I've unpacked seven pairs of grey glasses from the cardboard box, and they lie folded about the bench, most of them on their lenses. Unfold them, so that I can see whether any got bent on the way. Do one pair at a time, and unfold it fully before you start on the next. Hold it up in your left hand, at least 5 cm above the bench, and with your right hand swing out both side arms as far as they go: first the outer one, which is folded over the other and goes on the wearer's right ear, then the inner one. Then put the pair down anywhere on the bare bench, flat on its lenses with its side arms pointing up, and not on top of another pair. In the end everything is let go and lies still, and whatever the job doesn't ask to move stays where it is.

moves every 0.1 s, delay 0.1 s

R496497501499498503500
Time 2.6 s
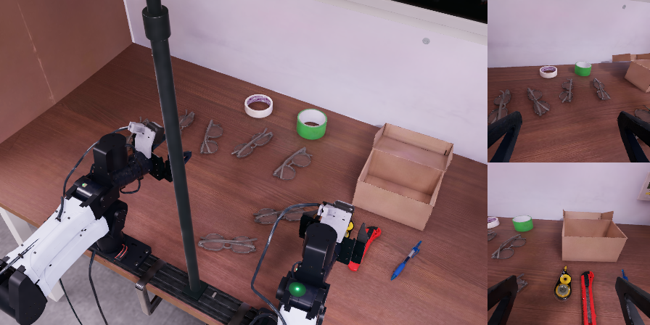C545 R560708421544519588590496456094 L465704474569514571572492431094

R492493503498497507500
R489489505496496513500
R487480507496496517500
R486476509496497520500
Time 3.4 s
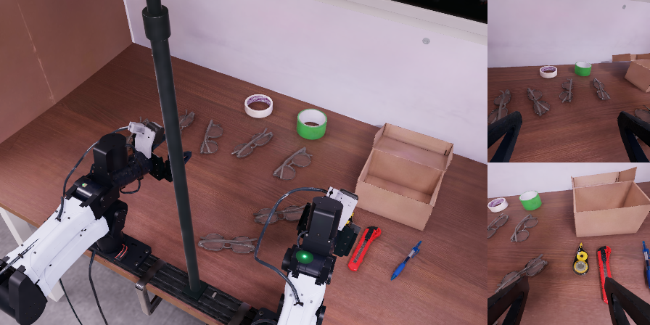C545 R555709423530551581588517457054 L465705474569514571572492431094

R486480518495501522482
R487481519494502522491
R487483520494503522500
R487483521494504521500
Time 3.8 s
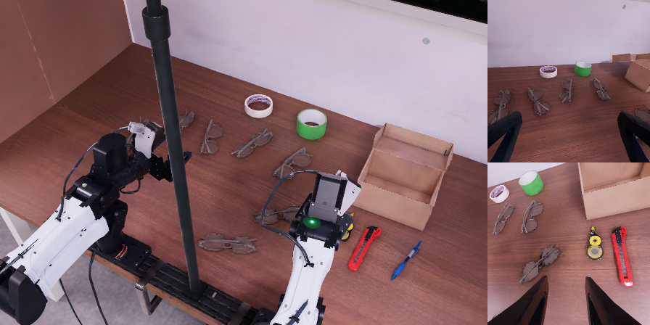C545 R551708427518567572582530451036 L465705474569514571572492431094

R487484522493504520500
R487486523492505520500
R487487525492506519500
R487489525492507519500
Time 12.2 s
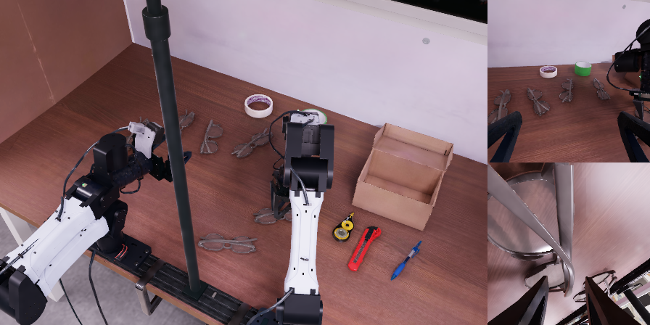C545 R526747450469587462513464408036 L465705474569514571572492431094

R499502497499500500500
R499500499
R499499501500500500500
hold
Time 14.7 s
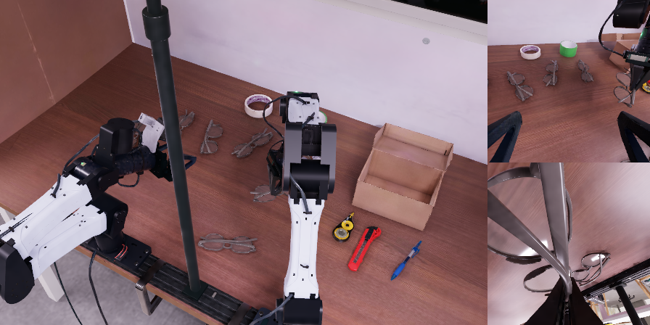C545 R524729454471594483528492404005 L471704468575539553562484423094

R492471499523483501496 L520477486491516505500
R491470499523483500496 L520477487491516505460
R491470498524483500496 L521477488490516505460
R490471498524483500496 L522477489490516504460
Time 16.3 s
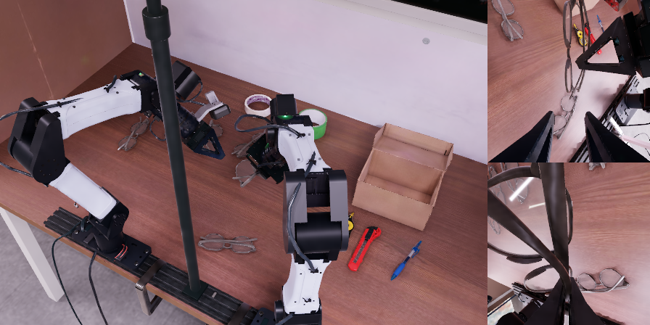C545 R513710456467586540570551450005 L494699457570570483533448421031

R498489497506496499496 L513492500499502497500
R498488497506497500496 L511494501500501497500
R498489497505497500496 L509496500
R499489497505498500496 L508500500
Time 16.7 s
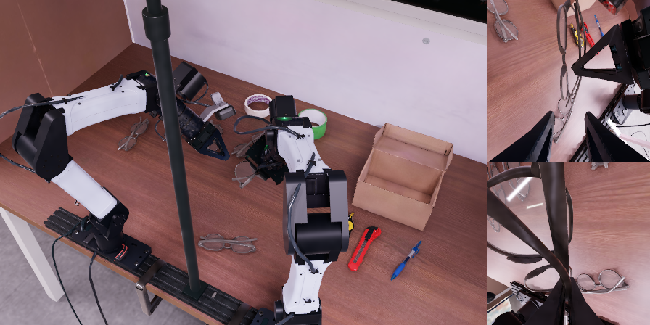C545 R513710456467585540571551451005 L497699457570569482531447421031

R499489497505498500496 L506503499499500499500
R499489497505498500496 L503504499
R499489497505498500496 L501505499
R499489497505498500496 L501504499
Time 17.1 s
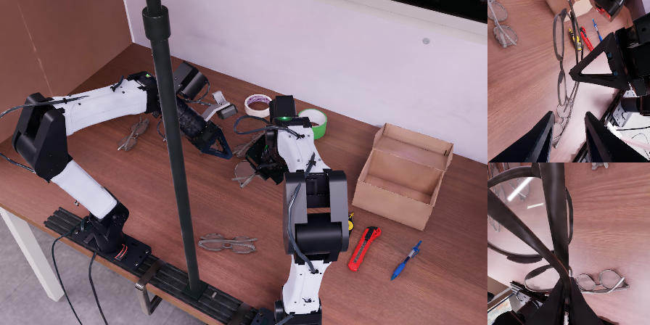C545 R513710455467585541571551452005 L498698457571568482531447421031

R499490498504498500496 L501504499
R499495499503498500496 L501504499
L501504499
L501504499
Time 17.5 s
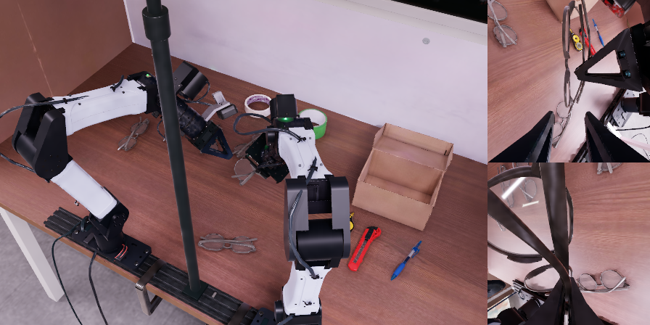C545 R513707455466583544572553455005 L498699457571568482531447421031

L501503499
hold
hold
hold
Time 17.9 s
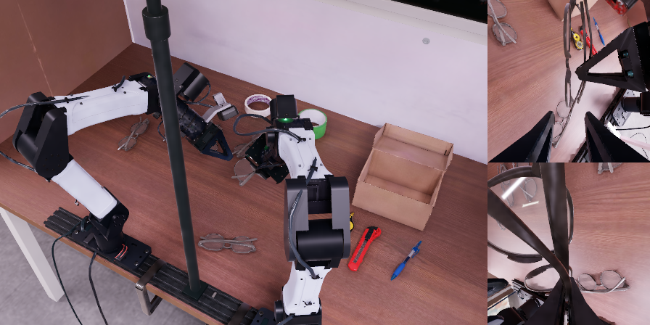C545 R513707455466583544572553456005 L498700457571568482531446422031

hold
L505505499
R501500500 L510510498499501499500
L512515496
L513517495497501500500
L511515495497500500500
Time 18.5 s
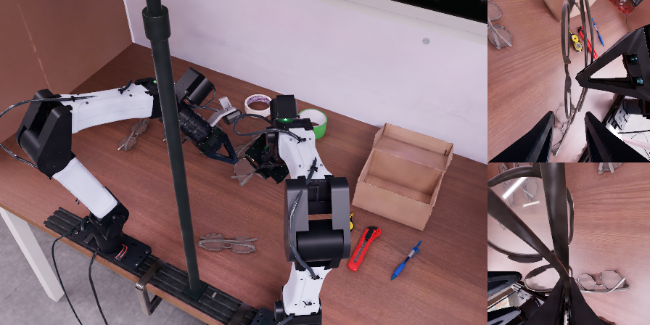C545 R513707455465583544572553456005 L502703456572566480528446421031

L509513495
L507510495497500500500
L507509496
L505507498
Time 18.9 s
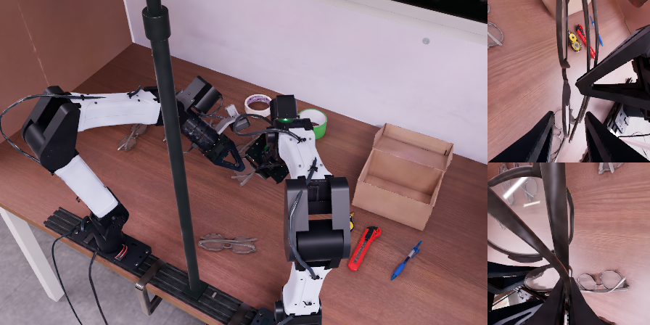C545 R513707455465583544572553456005 L506707455573565478527444422031

L503506497
L501502500499499499470
L500499501500499499470
L500498501500499499491
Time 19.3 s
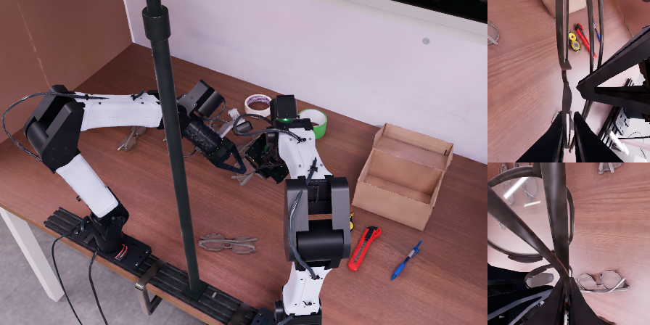C545 R513707455465583544572553456005 L507709454573565478528442423004

L500498500
R500500501500501500508 L500498500
L500498500
R503499502502504499500 L502493502501499500497
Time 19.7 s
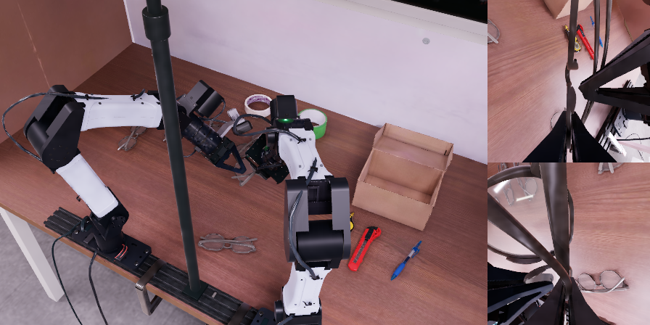C545 R513707455466583544573553456005 L507709454573564478528442424004

R506498502505507497500 L505488504501497501497
R509494503511511495500 L507485507498492503497
R511490504515514494500 L509483509495488505497
R514488504517517493500 L511482511492484506497
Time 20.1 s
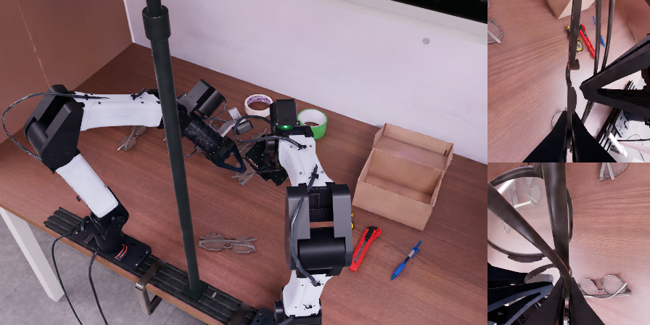C545 R514706456469578555571557459006 L507707455572567480532443425004

R515490503517518493500 L511485512490482507497
R514490503517519494500 L511486514490480508497
R514490502517519496500 L511486516491479509497
R515490502517520497490 L511486518492478509497
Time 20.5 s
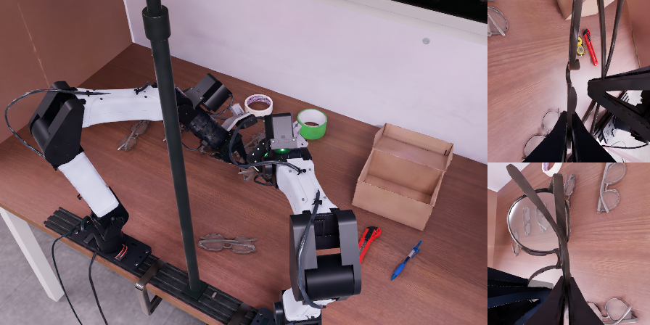C545 R518702457484565574570560462005 L510705456568571481547438437004

R515490502517520498495 L511486520493478509497
R514489502517520499500 L511486523491476509497
R515486503518521500500 L512486526489472509497
R516486503519522500500 L512485527488469509497
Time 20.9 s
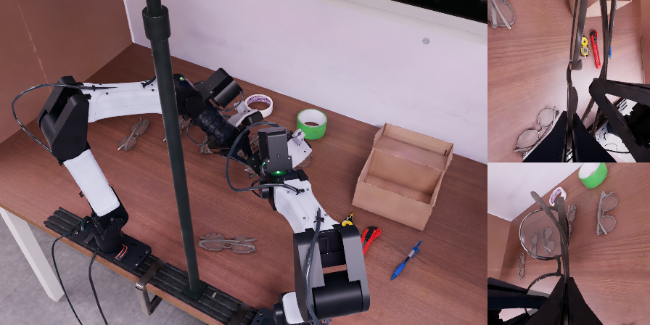C545 R521700458498550586566565463004 L512703456562576483557441443004

R517486503519522501497 L512486529488467509497
R517488503518523501496 L512486531488465509497
R518490502517524502496 L513486532488465509497
R516492502515523502496 L511488534490465509497
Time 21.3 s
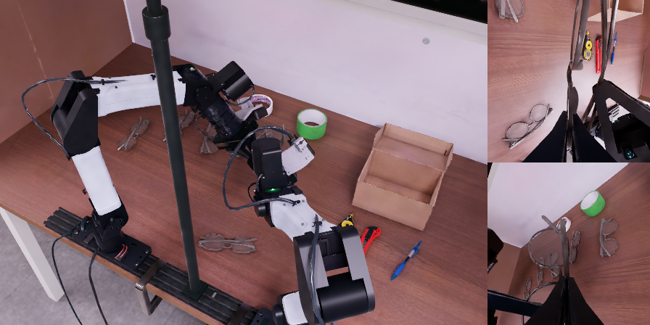C545 R525697460514532594561571467005 L515700458557580483570442458004

R515495502513521502496 L510492535492467509497
R511498500509517502496 L507494534496471508497
R508500499506513501497 L505496534499475507497
R505500497503507500524 L499500529501481506497
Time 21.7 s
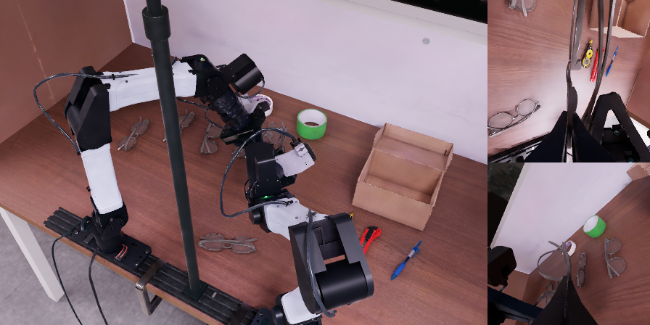C545 R528692461528518594554578469000 L518700463553584488582446480004

R505503497500504499524 L496499517501488503497
R502504498499502499515 L497495513502492501497
R502503498 L497495511502494500497
R502504495499504499500 L500492511503496499497
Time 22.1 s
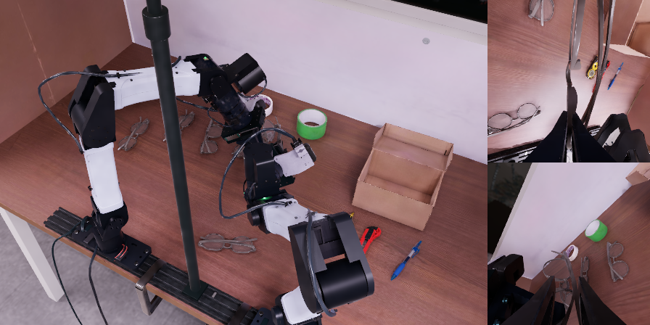C545 R528692461529517594554579469024 L517701464551585491584448487004

R503504491499505500500 L502489511503497499497
R501502483499504500500 L501486514503498497497
R499501477499503501500 L501483516503499495497
R502499482502500505500 L499475520504501492497
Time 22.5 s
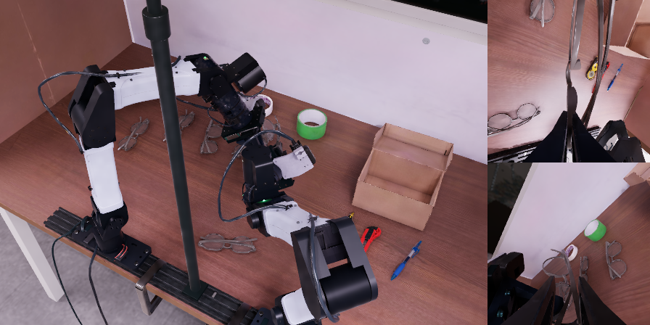C545 R528692458529517594553579469024 L517701465552585491584448487004

R506498490504498508500 L499466522506504489497
R508501497504494510500 L498457523508508486497
R508501502505491512500 L495451522509511484497
R503503505506487513500 L492454516508513484497
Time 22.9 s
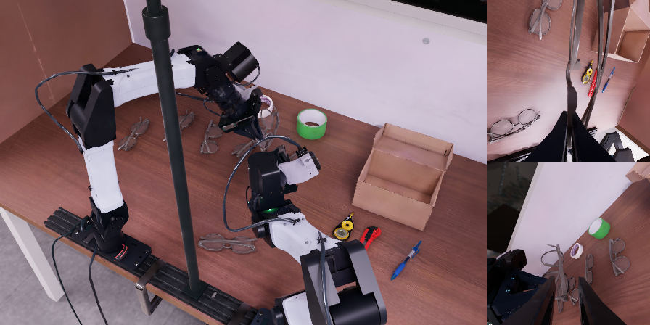C545 R530689454524513596547585477024 L516695472558581492579441483004

R498506507505485514500 L491458511508515485497
R493514508502482515510 L491466502506517486497
R490518509501481517510 L493471498505518486497
R487519508501480518505 L495477492503519486497
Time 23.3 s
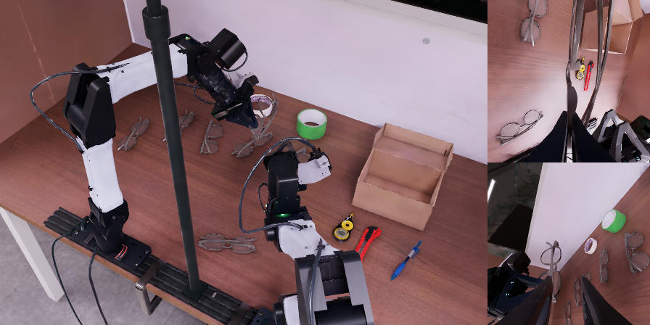C545 R532689457510507599536593490033 L513690474564575484571435473004

R485520507500480519500 L497481489501520487497
R487513503501480519500 L499482485500521486497
R490506501501480518500 L501482483500521485497
R493497499503480517500 L503482484501520484497
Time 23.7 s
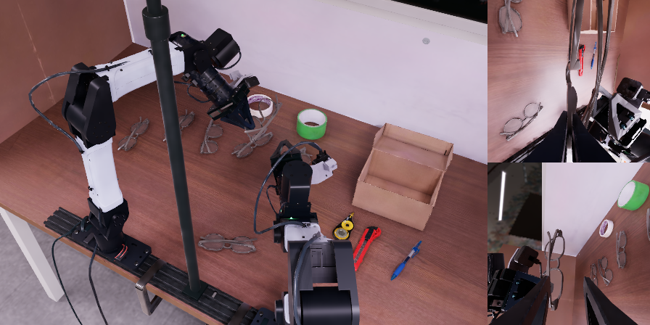C545 R530690458492501600520598501033 L512688469567568470557427462004

R493490498504480515500 L503482484501520483497
R492489500503482511500 L502484489501516485497
R492490503501485508500 L502486494501512488497
R493489506501489505500 L502488498502508490497
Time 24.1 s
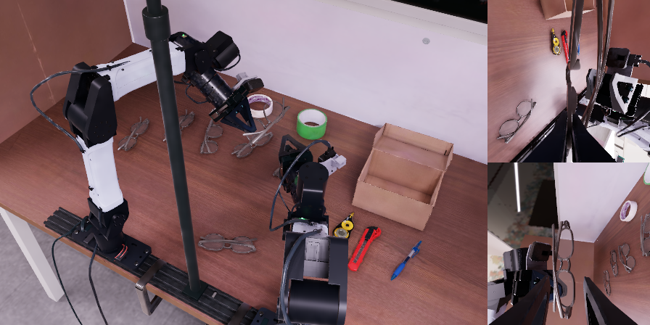C545 R529686458476493597508599509033 L512685463568560458541421454004

R496483509503492503500 L502489500502505492497
R499480509504494502500 L501490502502504493497
R501485508503497502500 L501491502501503494497
R500490508502498502500 L500492503501502495497
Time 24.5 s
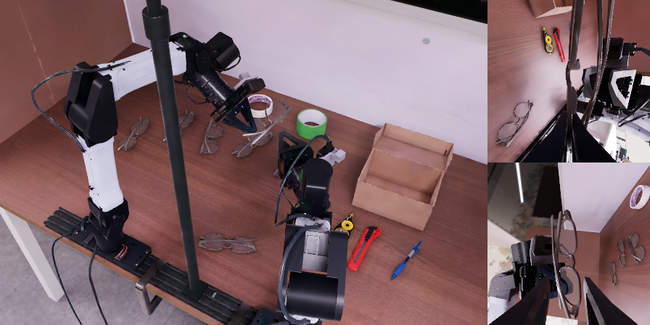C545 R527683458469490595505599512033 L513684462569558456536420452004

R498494510 L500493504501501496497
R496495511500499501500 L500493505501500497497
R496494512 L500494505
R495493510 L500494505
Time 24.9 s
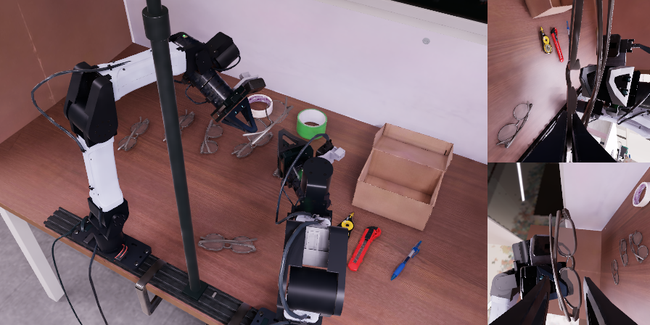C545 R526682459468489594504599513033 L513684462569557455534420451004

R497494509 L500494505
R500495508 L500494505
R501495508 L500494505
R501495508 L500494504
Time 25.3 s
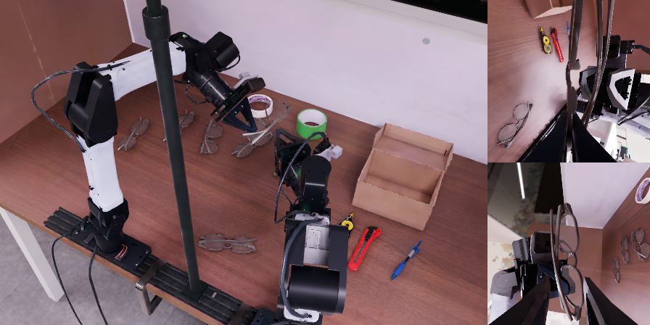C545 R525682460466489594504599513033 L513684463570556456534420451004

R501495508 L501494502
R501495508 L501495501
R502496507 L501495501
R502498504 L501495502
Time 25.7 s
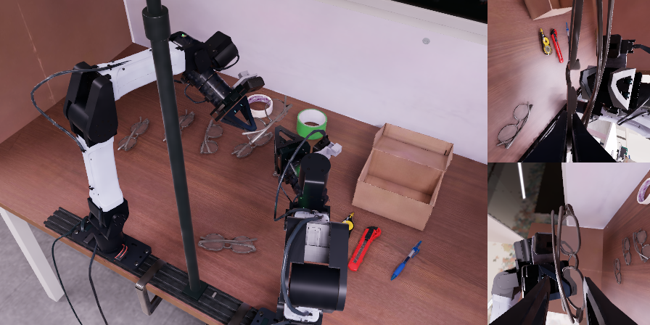C545 R525681461467488594504599514033 L512683463570556456534419451004

R502500502 L501495502
L501495502
L501495502
L501495501
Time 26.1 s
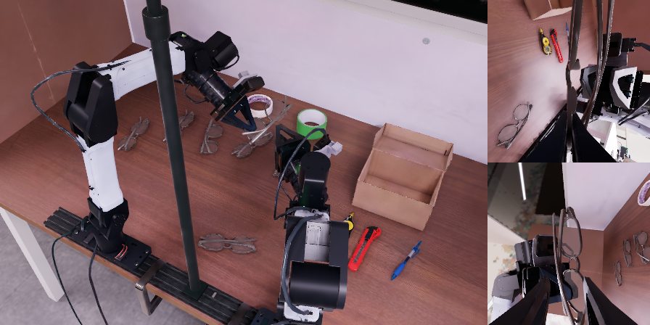C545 R525681461467488594504599514033 L513683463570556456533419451004

L501496501
hold
hold
hold
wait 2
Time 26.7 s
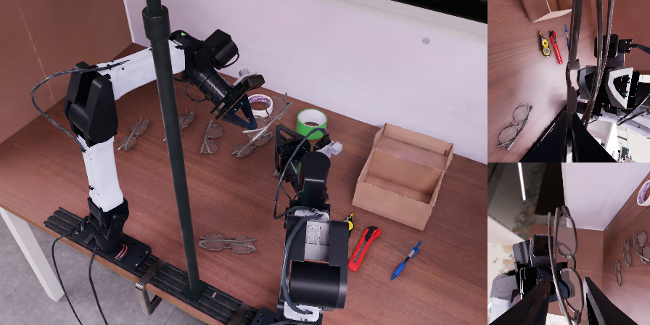C545 R525681462468489594504599513033 L513682463571555456532419450004

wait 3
R502505494499499500500
R503509488498499500500
R503512479497498498500 L498505496502501502497
R505514471497498496500 L496510493504501503497
